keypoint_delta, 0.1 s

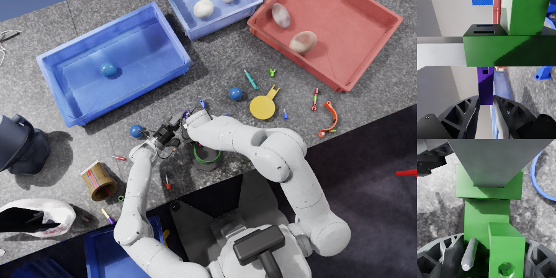R -35 1123 290, -8 99 13, 87 0 50, 44. L -107 1102 392, 63 0 78, -1 100 1, 14. Camera 1257, 0 97 24, 100 0 0

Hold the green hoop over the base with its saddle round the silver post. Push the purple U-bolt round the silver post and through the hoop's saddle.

R500500500538500522462500478 L501500497500486501499514501
